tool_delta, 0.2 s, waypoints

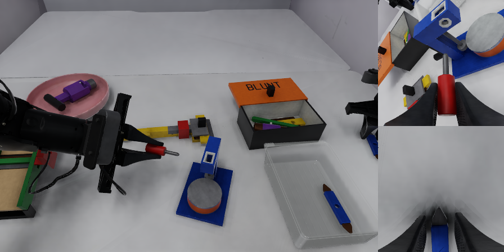R 428 414 432, 4 99 13, 98 -1 -20, 27. L -61 338 311, 87 45 21, -20 70 -68, 15. Camera 427, 0 67 74, 100 0 0

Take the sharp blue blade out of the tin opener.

R500502485500501500501 L500500500500500500485
